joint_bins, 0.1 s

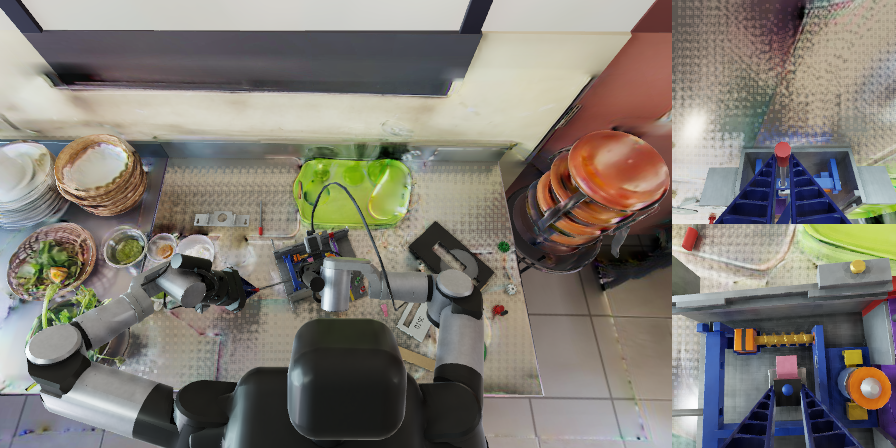R joints -70 -30 69 -105 -39 75 -18, 410 46 53, 48 26 -84, 33 -94 -10, 22. L joints -50 91 -67 -116 101 38 -51, 331 221 60, 16 -41 -90, 93 36 0, 12. Camera 44 -2 1171, 41 -2 -91, 0 -100 2

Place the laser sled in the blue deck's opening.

128 128 128 128 128 128 128 46 127 127 128 128 126 128 125 0
